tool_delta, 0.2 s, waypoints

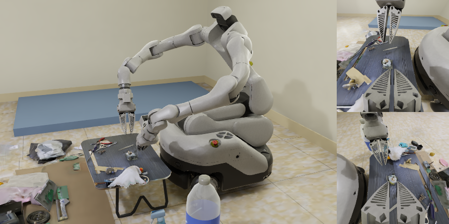R -219 736 1698, 10 85 -51, -98 0 -20, 24. L -142 781 1589, -28 73 62, 91 0 42, 10. Base. Camera 872, 0 34 94, 100 0 0

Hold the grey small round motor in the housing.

done
